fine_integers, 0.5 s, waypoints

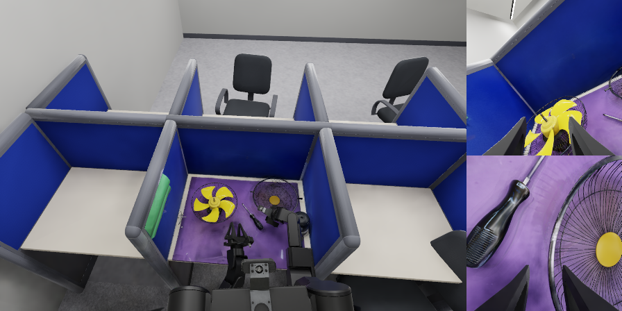R 507 -146 54, 43 22 -87, 84 -45 30, 34. L 381 47 230, 99 0 15, 9 -81 -58, 43. Camera -106 77 1304, 65 -3 -76, -4 -100 0
50745,-14555,5396,25152,16221,7701,3355,38144,4730,22963,-17075,5494,-19770,4339

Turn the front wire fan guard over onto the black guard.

52013,-14194,3867,25076,16209,7729,3500,38135,4732,22946,-17082,5494,-19768,4382
